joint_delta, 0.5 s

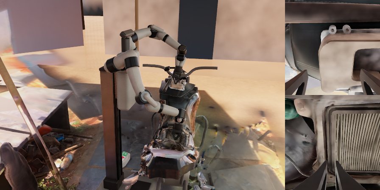R joints -23 15 -45 -67 -84 -59 -53, 412 -37 757, -14 8 -99, -8 99 9, 11. L joints -102 60 -108 -91 -32 -62 -45, 340 301 1082, -14 14 -98, -5 99 15, 70. Torso joints 720. Base. Camera 665 -1638 1674, -28 90 -34, 95 30 0

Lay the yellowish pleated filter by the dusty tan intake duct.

R504490504514479500515501 L447486501529574450456501 B500500500
